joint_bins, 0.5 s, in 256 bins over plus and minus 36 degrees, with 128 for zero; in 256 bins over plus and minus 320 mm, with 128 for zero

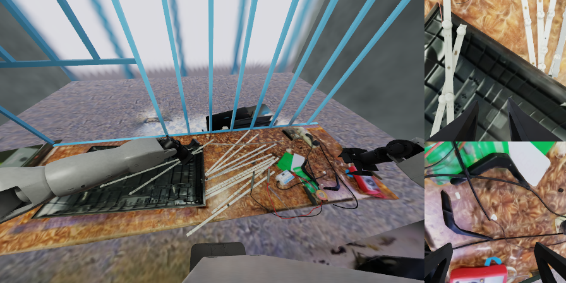R joints 31 -72 -27 94 12 1 71, 458 -644 165, 25 6 -97, 97 -8 25, 89. L joints 73 60 -97 -108 74 48 0, 549 170 113, 26 -32 -91, -78 -62 0, 33. Torso joints -56. Base. Head 0 49. Camera 160 61 706, 66 -2 -75, -3 -100 1

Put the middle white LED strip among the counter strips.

128 128 128 128 128 128 128 253 119 166 134 133 88 114 175 97 128 128 128 129 128 128
